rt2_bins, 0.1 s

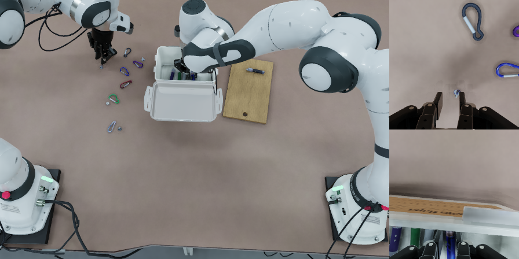R 453 13 17, 0 1 -100, 10 -99 -1, 22. L 499 365 39, -17 26 -95, -66 -75 -9, 28. Camera -271 -11 1123, 41 1 -91, 3 -100 1

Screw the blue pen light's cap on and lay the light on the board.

0 128 128 128 128 128 128 190 128 128 128 118 121 134 173
